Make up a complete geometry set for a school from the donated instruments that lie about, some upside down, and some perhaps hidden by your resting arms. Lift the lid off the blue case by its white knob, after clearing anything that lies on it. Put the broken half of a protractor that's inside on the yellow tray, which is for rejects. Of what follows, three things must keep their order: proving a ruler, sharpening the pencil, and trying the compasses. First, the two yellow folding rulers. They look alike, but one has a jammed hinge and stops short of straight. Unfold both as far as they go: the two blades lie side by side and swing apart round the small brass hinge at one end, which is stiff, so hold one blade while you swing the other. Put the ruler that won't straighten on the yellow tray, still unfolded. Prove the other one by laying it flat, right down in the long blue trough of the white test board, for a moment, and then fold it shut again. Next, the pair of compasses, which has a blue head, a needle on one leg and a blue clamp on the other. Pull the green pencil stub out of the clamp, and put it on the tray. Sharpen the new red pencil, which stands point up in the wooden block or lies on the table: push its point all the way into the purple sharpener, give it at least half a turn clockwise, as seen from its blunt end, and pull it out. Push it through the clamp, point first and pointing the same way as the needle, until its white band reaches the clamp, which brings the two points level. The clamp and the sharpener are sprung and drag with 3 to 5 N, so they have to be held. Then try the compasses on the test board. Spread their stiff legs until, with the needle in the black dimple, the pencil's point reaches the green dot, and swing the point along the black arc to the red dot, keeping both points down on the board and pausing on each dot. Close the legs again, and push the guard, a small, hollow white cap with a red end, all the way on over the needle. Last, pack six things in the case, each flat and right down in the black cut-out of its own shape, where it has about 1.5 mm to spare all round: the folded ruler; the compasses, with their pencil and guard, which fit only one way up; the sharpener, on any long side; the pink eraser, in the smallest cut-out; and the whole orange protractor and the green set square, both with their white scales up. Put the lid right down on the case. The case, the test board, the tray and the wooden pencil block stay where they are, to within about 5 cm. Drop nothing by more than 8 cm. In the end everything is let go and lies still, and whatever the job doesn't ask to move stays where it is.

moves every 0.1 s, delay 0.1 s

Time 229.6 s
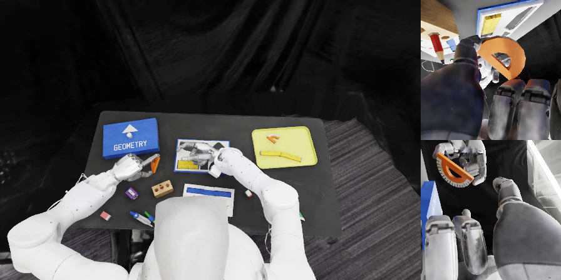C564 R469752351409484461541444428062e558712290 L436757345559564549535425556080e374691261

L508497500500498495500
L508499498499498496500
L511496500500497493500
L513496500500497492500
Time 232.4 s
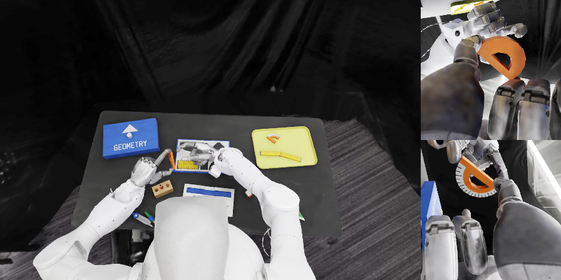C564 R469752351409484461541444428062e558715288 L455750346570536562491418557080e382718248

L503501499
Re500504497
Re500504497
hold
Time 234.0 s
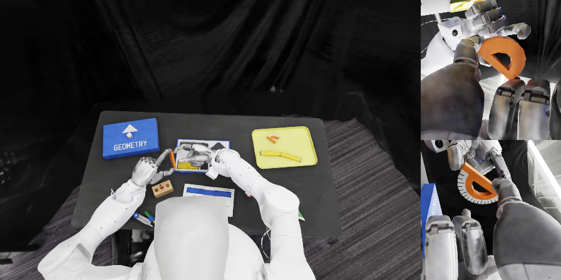C564 R465752349409484461541444428059e558716288 L456750345570535562490419557080e384721246

R497500499
R496500499501500500500
R497499499
R497499499
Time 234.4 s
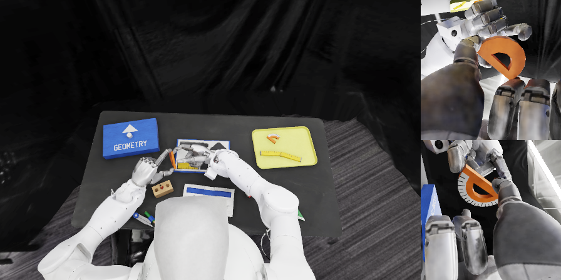C564 R464752348410484461541444428059e558717287 L456750345570535562490419557080e384721246

R497500499
R497500499
R498500499
R498500499
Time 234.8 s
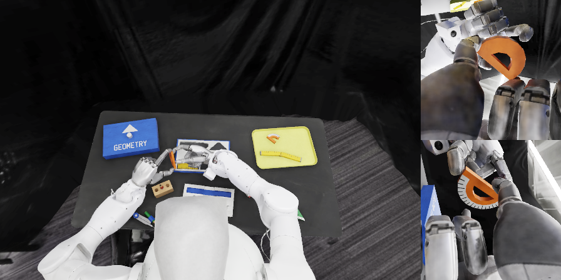C564 R463752348410484461541445428059e557717287 L456750345570535562490419557080e384721246

R498500500
R497499500500501500493
R497499500500501500493
R498499501
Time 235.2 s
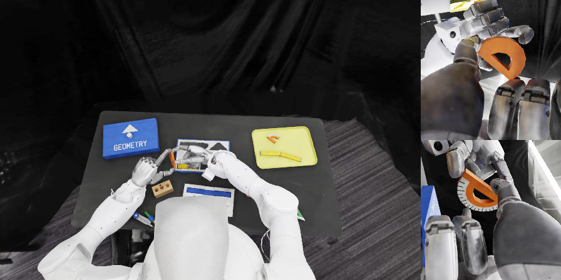C564 R461752347409484461541445428053e557717287 L456750345570535562490419557080e384721246

R498499501
R499500501500500500487
R500500501500500501487
R500499500501500501493
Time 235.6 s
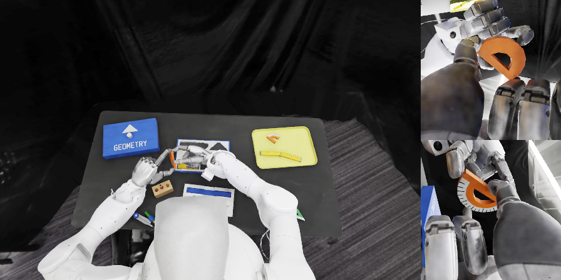C564 R461752347409484461541444428047e557717287 L456750345570535562490419557080e384721246

R500499500501501500493
R500499501500501500493
R500500501500500500504
hold
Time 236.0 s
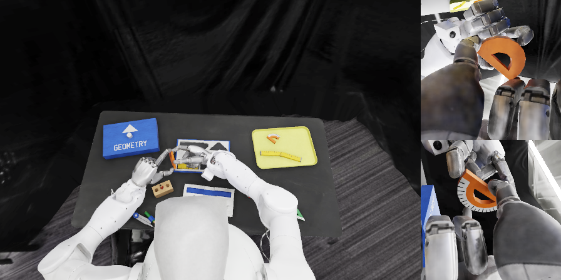C564 R461752347409484461541445427047e557717287 L456750345570535562490419557080e384721246

hold
hold
L500500500500499500519
L500500500500499500519
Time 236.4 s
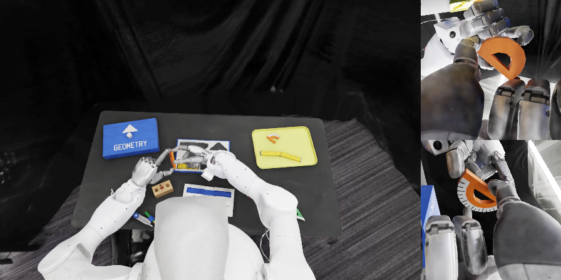C564 R461752347409484461541445427047e557717287 L456750345570535562490419557083e384721246

L500500500500500500509
hold
hold
hold
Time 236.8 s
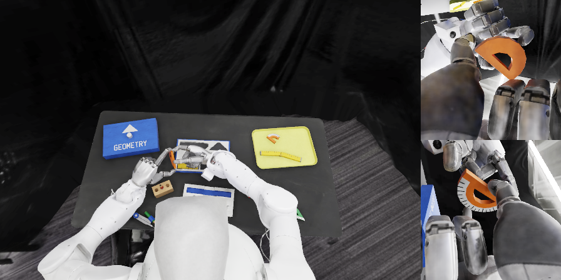C564 R461752347409484461541445427047e557717287 L456750345570535562490419557094e384721246

hold
L496497496
L491495493
L492497495
L494495495e499503488
L493491494e498502486
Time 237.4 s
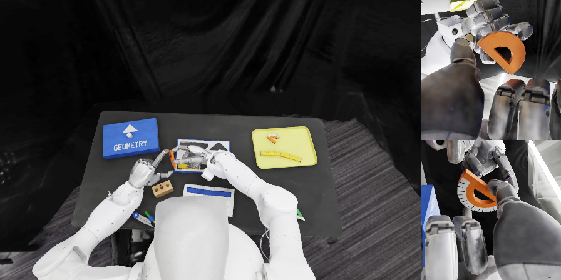C564 R461752347409484461541445427047e557717287 L454748343570535562490419557094e382719244

L493492493
L494493495
R505502500502500495500 L497497497
R511505500504499491500 Le504507493
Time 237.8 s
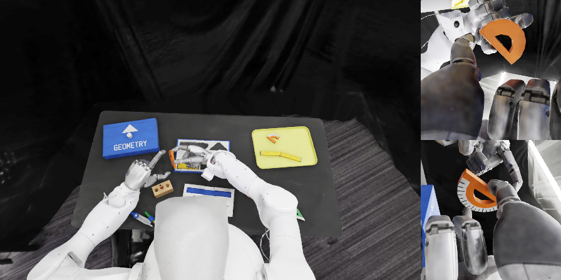C564 R461752347409486461540445427047e558716288 L451745341570535562490419557094e380718240

R513506501505499490500 Le506510492
R512506501505500490500
R513506501505500489500
R512505501505499489500
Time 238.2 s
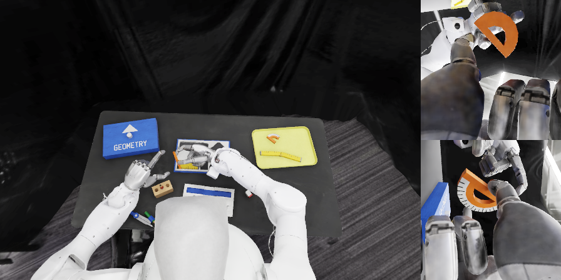C564 R466754347409503460532445423046e564713288 L451745341570535562490419557094e381720238

R512505501505500490500
R513506501505500490500 Le506509493
R513506501504499490500 Le507510493
R512505501504499490500
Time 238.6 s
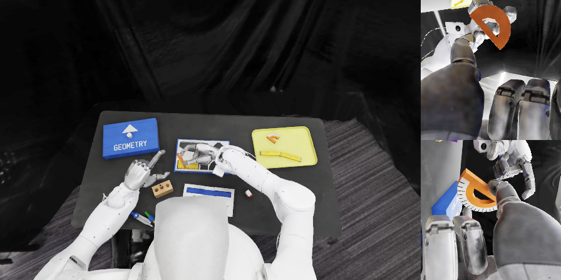C564 R472757348411520460525447419046e570709289 L451745341570535562490419557094e382722237

R512505501505500489500
R512505501505500490500
R512506501505499490500
R512506501505499489500 Le506507495
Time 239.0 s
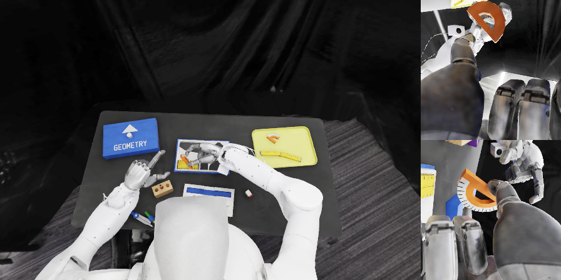C564 R477759348416537461517450415046e574705289 L451745341570535562490419557094e383722236

R512505501505500490500 Le506507495
R512505501505500490500
R512506500505500489500
R512505500505500490500
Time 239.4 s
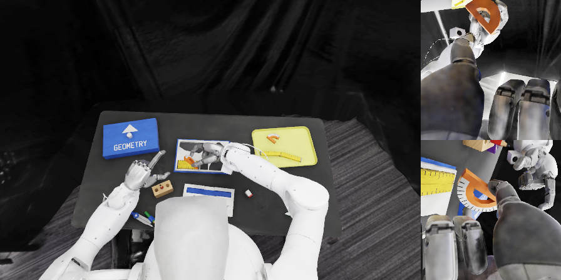C564 R482762349424554464510455411046e577701290 L451745341570535562490419557094e384724235

R512505501505499490500
R512506501505499489500
R511505501505500490500
R512505501505500490500
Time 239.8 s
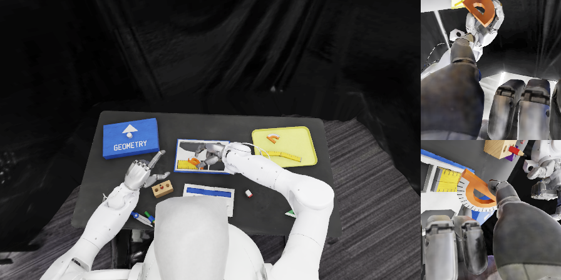C564 R487765349434568468505462408046e579697290 L451745341570535562490419557094e384724235

R513506501505499490500 Le504505497
R511505501504499490500 Le504505497
R511505500504500490500
R512505500505500490500
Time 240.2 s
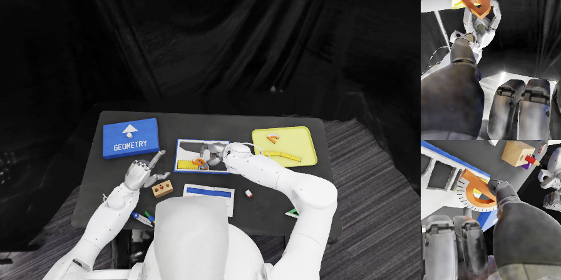C564 R492767350445579473500468405046e581694290 L451745341570535562490419557094e385725234

R512505501505499490500
R511505501505499490500
R512506500505500489500
R512506500505500490500e498488504
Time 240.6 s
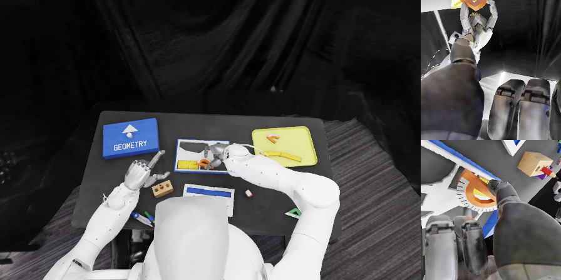C564 R498769350459589480497477403046e582691291 L451745341570535562490419557094e385725234

R511505501504499491500e497488505
R509504501504499491500
R508504500504499492500
R507503500503500493500
